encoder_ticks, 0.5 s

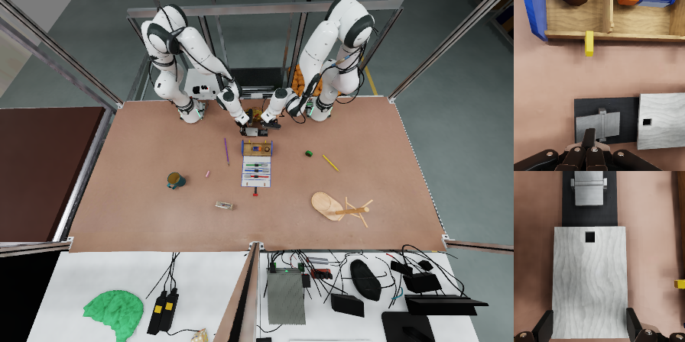R joints 77 16 -3 -147 34 174 -47, 162 -72 21, 1 21 -98, 100 -4 0, 73. L joints -53 10 -15 -152 -13 170 -53, 169 88 53, -1 -21 -98, -4 -98 21, 0. Camera 859 38 1039, -33 -2 -94, 0 100 -2
2923,2229,2019,372,2434,4029,1517,73,1440,2160,1876,321,1898,3987,1439,0

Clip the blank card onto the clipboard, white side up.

2926,2252,2020,396,2434,4029,1522,56,1435,2193,1881,329,1906,4012,1437,0
